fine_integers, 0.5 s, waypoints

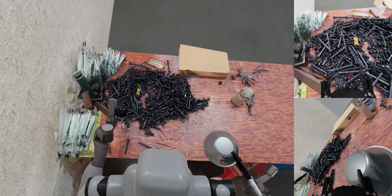R 181 -448 150, 93 27 -26, -4 -61 -79, 56. L 469 226 128, 80 -15 -58, -16 -99 3, 70. Camera -3 33 1217, 45 2 -89, 2 -100 -1
18128,-44811,15004,-19322,6806,-12858,5638,46892,22564,12797,26990,-1966,13875,7020

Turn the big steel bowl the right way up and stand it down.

11101,-43443,8633,-13443,11284,-12382,5636,46892,22564,12797,26990,-1966,13875,7020
